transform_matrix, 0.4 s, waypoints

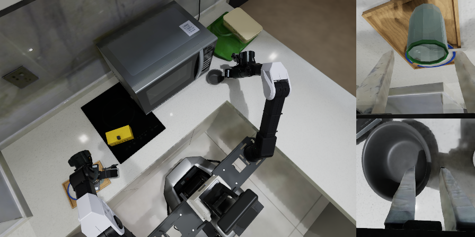R 427 -546 48, 60 3 -80, -45 -82 -36, 30. L 425 355 86, 17 29 -94, -87 49 -1, 68. Camera 164 69 926, 26 -23 -94, -66 -75 0
right matrix: 0.662 -0.448 0.601 0.427 -0.576 -0.817 0.025 -0.546 0.480 -0.363 -0.799 0.048; gripper: 0.030
left matrix: -0.462 -0.870 0.174 0.425 -0.819 0.493 0.293 0.355 -0.341 -0.007 -0.940 0.086; gripper: 0.068

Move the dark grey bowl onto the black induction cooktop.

right matrix: 0.665 -0.447 0.598 0.435 -0.576 -0.817 0.029 -0.544 0.475 -0.364 -0.801 0.032
left matrix: -0.462 -0.870 0.174 0.425 -0.819 0.494 0.293 0.355 -0.340 -0.008 -0.940 0.086
